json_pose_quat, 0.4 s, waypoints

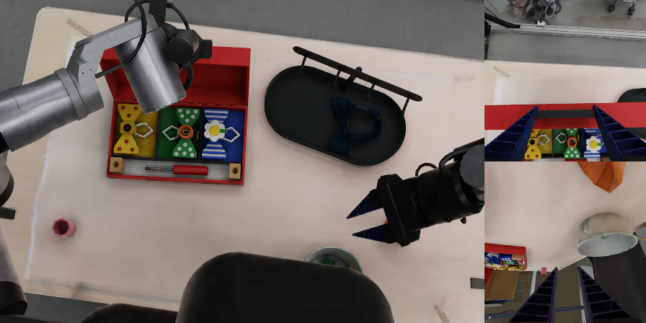R 253 -183 116, -25 58 -78, -91 -42 -1, 31. L 523 186 205, 50 4 -87, 8 -100 0, 81. Camera 137 10 1222, 18 2 -98, 14 -99 0
{"right": {"position": [0.253, -0.183, 0.116], "rotation": [0.186, -0.795, 0.506, 0.277], "gripper": 0.031}, "left": {"position": [0.523, 0.186, 0.205], "rotation": [0.011, -0.965, -0.040, -0.258], "gripper": 0.081}}

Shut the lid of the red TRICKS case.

{"right": {"rotation": [0.186, -0.795, 0.507, 0.277], "gripper": 0.030}, "left": {"rotation": [0.012, -0.965, -0.040, -0.258], "gripper": 0.066}}
